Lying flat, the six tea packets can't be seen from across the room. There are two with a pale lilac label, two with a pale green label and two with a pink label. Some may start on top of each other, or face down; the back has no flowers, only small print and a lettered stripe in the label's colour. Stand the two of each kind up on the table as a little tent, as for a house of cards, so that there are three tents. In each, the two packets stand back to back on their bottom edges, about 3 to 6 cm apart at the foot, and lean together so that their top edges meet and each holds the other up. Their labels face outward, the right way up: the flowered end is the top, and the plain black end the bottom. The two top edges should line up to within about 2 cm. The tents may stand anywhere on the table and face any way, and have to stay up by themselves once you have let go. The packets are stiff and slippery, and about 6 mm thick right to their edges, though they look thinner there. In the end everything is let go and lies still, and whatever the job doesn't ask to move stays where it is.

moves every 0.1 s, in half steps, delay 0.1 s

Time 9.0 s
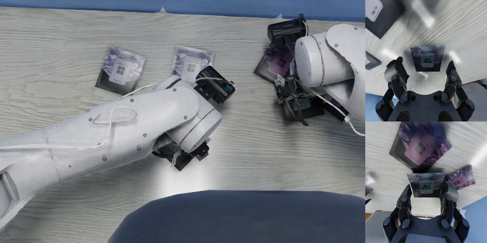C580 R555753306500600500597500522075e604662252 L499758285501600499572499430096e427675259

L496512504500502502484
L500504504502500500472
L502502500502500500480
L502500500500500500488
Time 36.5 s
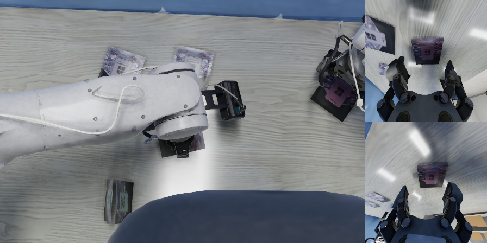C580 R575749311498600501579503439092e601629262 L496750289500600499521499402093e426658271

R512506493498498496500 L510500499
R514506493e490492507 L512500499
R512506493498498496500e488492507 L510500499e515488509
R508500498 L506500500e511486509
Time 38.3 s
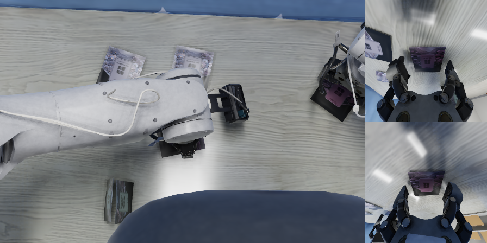C580 R577758310500600500580500440087e598633264 L499758289500600500520500402088e431659271

R500508500500500500474 L500508496500500500475
R500504500500500500479 L498504496500500500480
R500502500500500500488 L500502496500500500488
R502502498500500500490 L498504496500500500490
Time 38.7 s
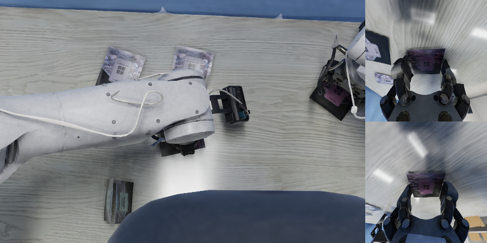C580 R577759310500600500580500440075e597634264 L499758289500600500520500402075e431659271

R502502498500500500490 L498504496500502500490
R502502498500500500490 L498504496498502500491
L498502496
hold
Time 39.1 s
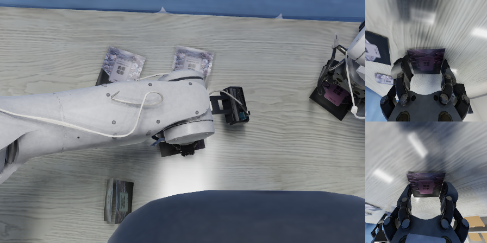C580 R577759310500600501580501440074e598634264 L499759289500600500519500402075e431659271

R502496498 L498496498
R502490498 L498490498
R502472502 L500474500
R500458506 L502458506
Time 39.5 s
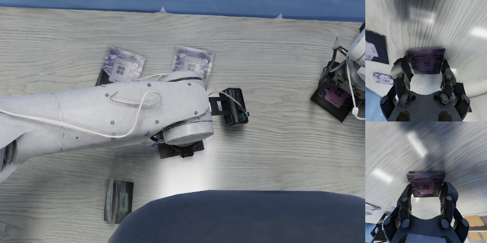C580 R577757309500600500580500440074e598632264 L498757288499600499520499402075e430659271

R494466502506490498490 L504464506504502492490
R488480495510478495490 L506478502505504486490
R475484485516464493490 L506482498505508478490
R469480482520456493490 L510478495505510472490
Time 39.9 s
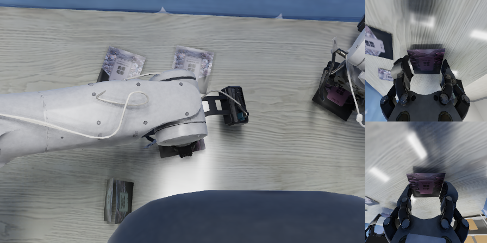C580 R575752308504600508588500453074e600626263 L500752288509600501516500401075e424656270

R465478474522454495490 L506478494505510472490
R466478472524454495490 L507480490502512470490
R464480468524454499490 L507482490502512470490
R462480468524456501490 L506482492503510472490
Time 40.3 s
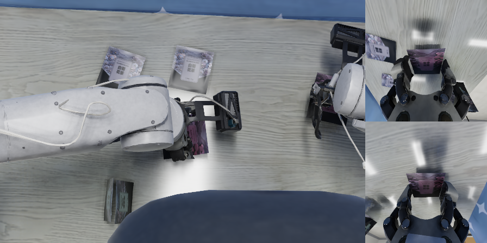C580 R567748303500596529600502491074e602620261 L502748286534594502507500400075e412655266

R464482464526458503490 L505482490503510472490
R462482464526456507490 L506484492502510470490
R464484460526458509490 L505486490500510470490e460510468
R464484462526460509490 L505486490500508470490e466512468
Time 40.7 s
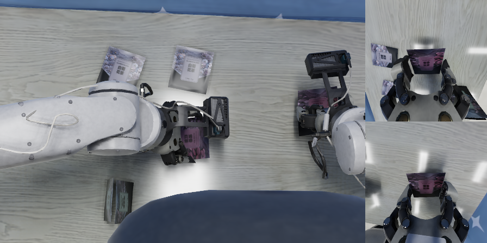C580 R560744297486588545598505520074e604618259 L503745284551586500500500400075e404655262

R462488456525460511490 L509488489498508470490
R462488458527458513490 L509490489499510472490
R462492456525460515490 L508492494501508472490
R462494456525462517490 L508494492498508470490
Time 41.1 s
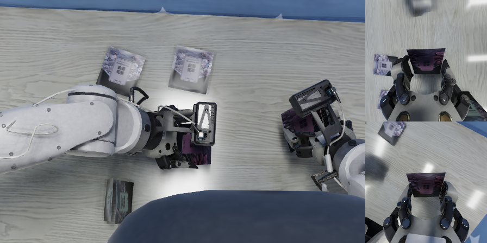C580 R551741289463575554586506551074e605621259 L506742281569572495493500400075e400657257

R460496458525460519490 L509496489496508470490
R462502458523460521490 L510498491497508472490
R460504460523462521490 L513500489497508472490
R460506460521462521490 L517500489497508472490
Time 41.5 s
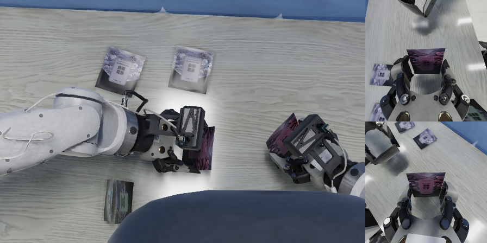C580 R541739280433554551563505577074e604630260 L509741278584552488486500401075e400661255

R454508462519460523490 L519502485495508472490
R454510466519460525490 L521506485495508472490e528540493
R450514471519460527490 L525510483495510472490e536544492
R448518473517460525490 L527510487495508472490
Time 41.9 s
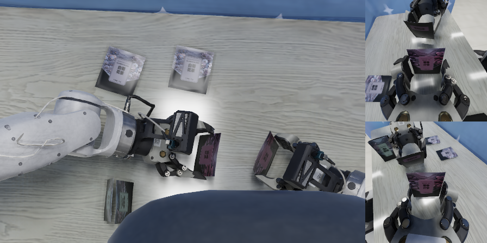C580 R532740274414535537540503592074e600640262 L513741275592535481480500402075e405667254

R457518480513468521490 L524508491495506478490
R463514486511476517490 L520510491495504484490
R480508493504488508490 L512506495498502492490
R492504500 L506504498
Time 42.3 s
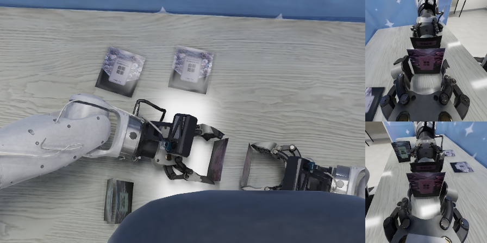C580 R525742270405522523523500597074e595649263 L517743273595523478477500403075e411672254

hold
hold
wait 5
R496504502 L502502500
R492510502 L506508500
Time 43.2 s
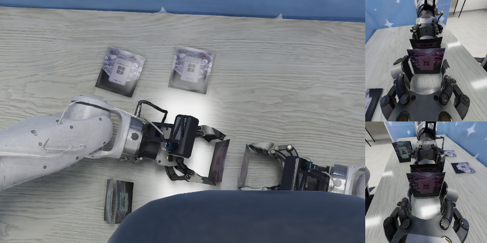C580 R525743271405522523523500597074e594651263 L517743273595523477477500403074e412673254

R490516503 L508512498
R492516500 L508514496
R494516498e509518489 L506516496
R496518498e511520487 L504518496
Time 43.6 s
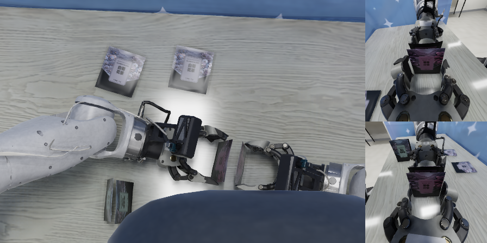C580 R523746271405522522522500597074e594653263 L519745273595523478477500403074e414674254

R500514502 L502516498
R502510500 L500512498
R504508496 L496512496
R506506496 L494510494
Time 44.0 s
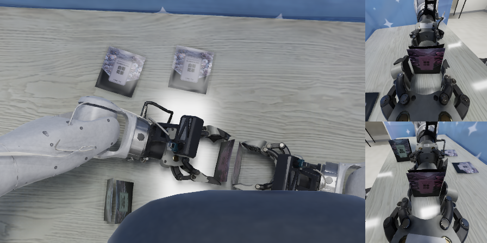C580 R522746272405521522523500597074e595654262 L520746273595521478477500403074e416675254

R506506496 L494510494
R506506496 L494510496
R506506496 L496510496
R506506496 L496510496
R500500500500500500490 L500500500500500500490
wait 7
R500500500500500500514 L500500500500500500514
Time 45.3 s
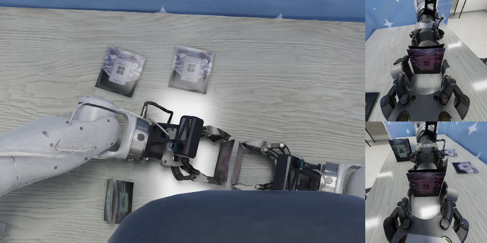C580 R522746272405521522523500597074e595654262 L520746273595521478477501403074e416675254

R500500500500500500512 L500500500500500500513
R500500500500500500509 L500500500500500500509
hold
hold
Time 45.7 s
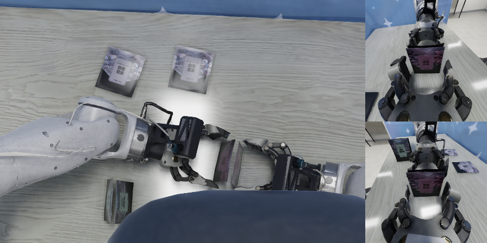C580 R522746272405522522523500597085e595654262 L519746273595522478477501403086e416675254

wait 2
R502498500500500500508 L498498502500500500508
R504498500500500500508 L498498502500500500508
R514494497500500500505 L486494505500500500505
R524492495 L476490507
R542484490 L459482512
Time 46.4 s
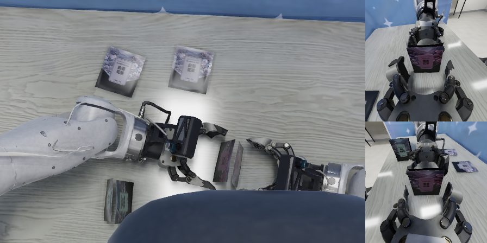C580 R525746271405522522523500597092e597653261 L517745274595522478477500403093e413674254

R553476487e547476479 L447476513
R536484494e539484480 L455482518496492508500
R514494505 L469490520491484515500
R498496504 L469486528487476523500
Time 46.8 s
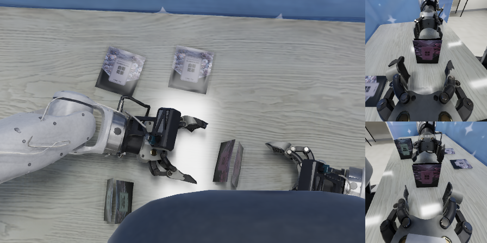C580 R532743270405522523523500597092e602650259 L507743278594529484486494401093e404668252

L460488538484470531500
L456486542482468531500
Re512502491 L456488544482468531500
Re513502489 L456490546484470531500
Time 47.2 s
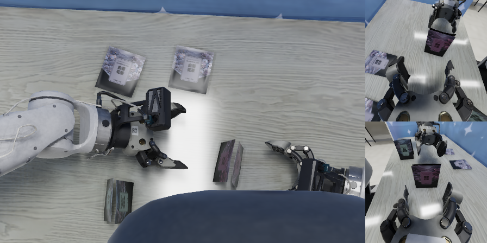C580 R531743270405522522523500597092e603650258 L498742287586551501513479403093e395662249

L459492550484470531500e475478487
L459496550484468533500e484484493
L461496548482468531500
L463498548482470531500
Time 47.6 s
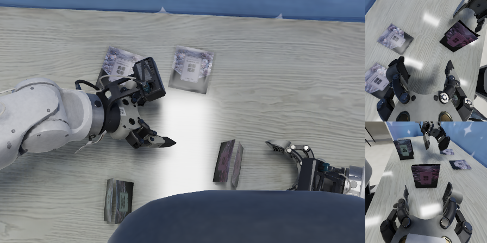C580 R532743270405522523523500597092e604650257 L488743297569572511542473413093e392658249

L461500554484468533500
L465502552484470533500
Re511504489 L469502550484470531500
Re511504489 L469504552484468531500
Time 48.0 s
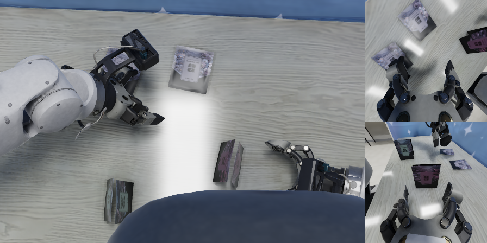C580 R531743270405522522523500597092e604650257 L479745307545588514568476430093e396656254

L469508550484468531500
L471510550484470533500
L470510548482470533500
L474510543482468533500e564512539
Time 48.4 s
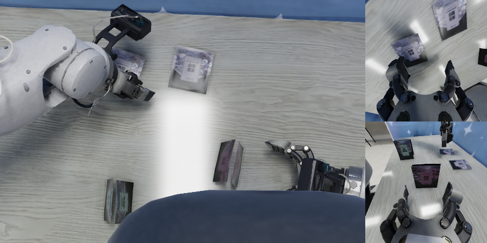C580 R532743270405522523523500597092e605651256 L472748316518598508587488451093e405657261

L474514541484468533500e572512538
L486512531485474525500
L487508523489480521500
L493504514495490510500
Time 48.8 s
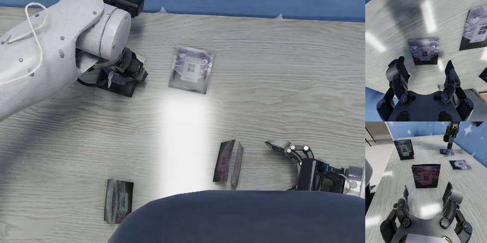C580 R532743270405522522523500597092e605651256 L468750321501600500595499468093e415658267

L498500506
hold
hold
hold
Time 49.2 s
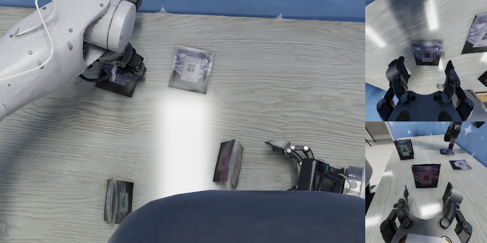C580 R532743270405522522523500597092e605651256 L468751322500600500595500468093e419658268

L504516500
L506534500
L506540498
L502538496
L500526498500500500490
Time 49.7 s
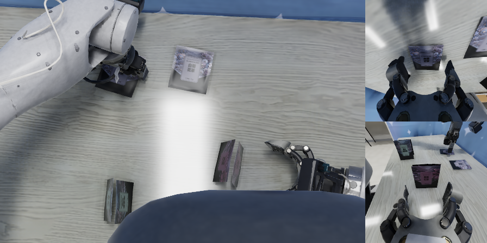C580 R532743270405522522523500597092e605651256 L468757322500600500595500468092e421660268

L500518496500500500490
L500510500502502500475
L502506498500502500480
L502502498500500500488
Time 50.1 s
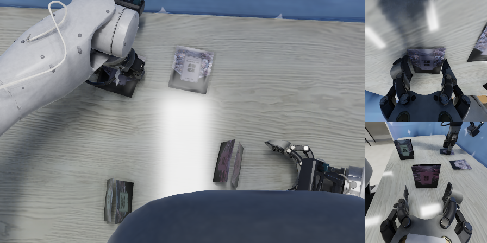C580 R532743270405522522523500597092e605651256 L468758322500600500595500468075e422661268

L502502498500500500491
L502502498500500500491
L502502498500500500491
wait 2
R515502511496496494500 L502496498
R529504524489492491500 L500490498
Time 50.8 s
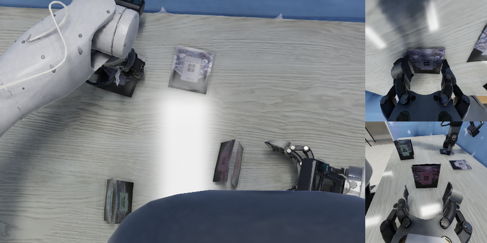C580 R532743270405523521522502598092e605649257 L469758321500600501595500468075e421661268

R541502554487488479500 L498474500
R542504570484486471500 L494458504
R527498587486492467500 L496466508
R513498587486496465500 L494482508
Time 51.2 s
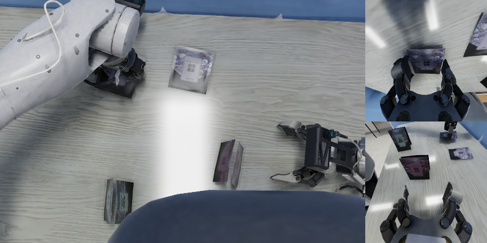C580 R540745284412546509517513598092e601638262 L468753321500600500595500467075e419659268

R493494587486502465500 L490490505
R481496587488506463500 L488488505
R466492578488510465500 L488488505
R458492574490516466500 L488490505502502498490
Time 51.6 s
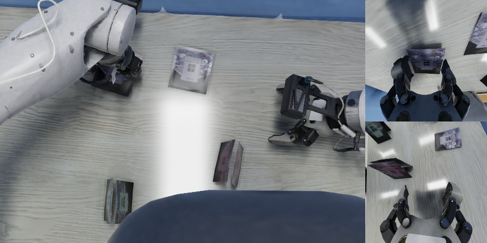C580 R537746301429569509529518594092e591628267 L467752321500600500594500467075e417658267

R451494565488520469500 L486490505
R447496559488522469500 L484492507
R445496553490526468500 L486494507
R445496551490528470500 L488494507
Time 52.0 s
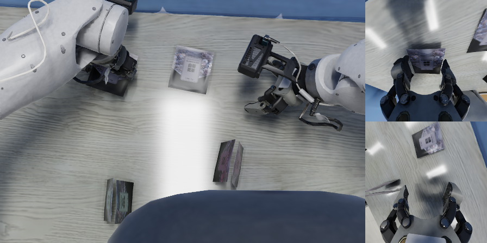C580 R530746311447584513549518585092e579623271 L464752321501600500594499466075e415658267

R446496543487530473500 L488494507
R446498541489532475500 L486494507
R446498533489536477500 L486496507
R447502525487538479500 L486498507
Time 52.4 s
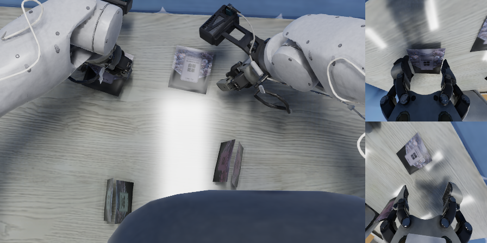C580 R520746320471595515576513564092e565623272 L462752321501600501594499466075e414657266

R449504521487540481500 L486498507
R451506519487542483500 L486500505
R452506511487542487500 L486500505
R456508506487544487500 L484502505
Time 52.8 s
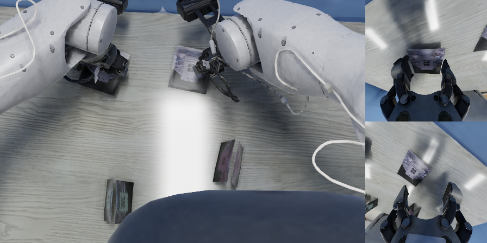C580 R513747323487598512592508539092e555628272 L460752321501600501594499466075e413657266

R460508502485546489500 L484502505
R460510500487548491500 L484502503500498502490
R466510496490550493500 L484502503
R467512488490548497500e475552489 L482502503500496502490
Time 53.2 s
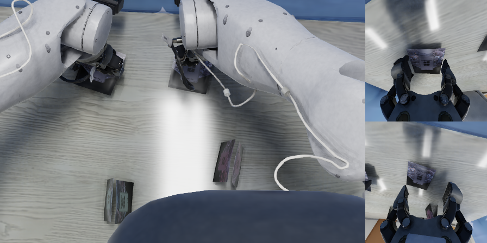C580 R507749323498600505600501503092e547637271 L458752322501600501594500466075e412657266

R475510489490540499500e487544491 L482502503
R481508489492532500500 L486500503
R488504495498516500500 L492500504
R492502498 L494500504
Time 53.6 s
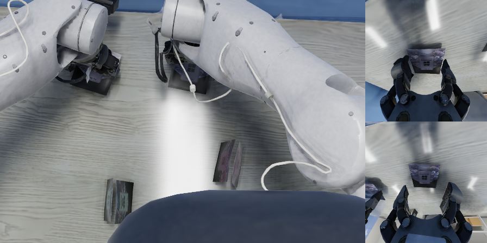C580 R504750321500600500598500480092e545644269 L456753322500600501595500468075e411657265

L496500502
hold
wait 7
R500508492500504500500
R497518486500506500500
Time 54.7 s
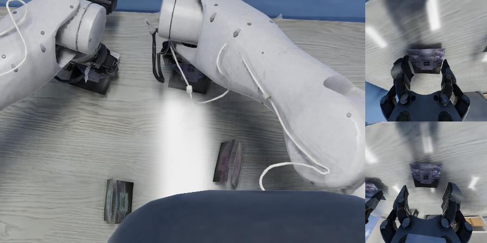C580 R503751321500600501598500479092e544645269 L456753322500600501595500468075e411657265

R497524486
R498524492
R498526498
R498530498
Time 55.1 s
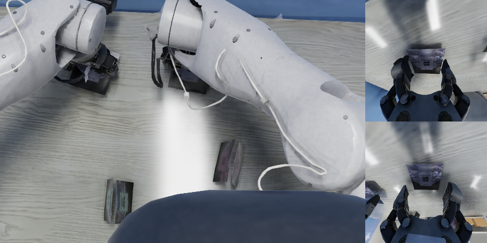C580 R503755320500600501597500478092e543648268 L456753322500600501595500468075e411657265

R500524498498500500490
R500516496498500500490
R498506500500500500475
R498502498500500500480
